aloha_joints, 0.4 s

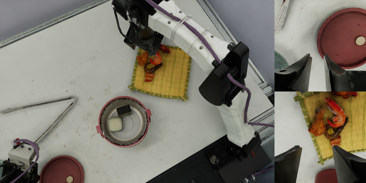R joints 17 134 131 -84 15 70, 442 -187 109, 14 -23 -96, -81 -59 2, 56. L joints 9 75 48 -47 21 50, 243 309 75, 30 -31 -90, -70 -71 1, 22. Camera 158 2 775, 23 -14 -96, -48 -88 1
[0.154, 1.317, 0.834, -0.821, 0.368, 0.869, 0.25, 0.292, 2.340, 2.293, -1.463, 0.264, 1.224, 0.63]

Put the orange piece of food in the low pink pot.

[0.154, 1.317, 0.834, -0.821, 0.368, 0.869, 0.24, 0.284, 2.321, 2.103, -1.302, 0.266, 1.237, 0.64]
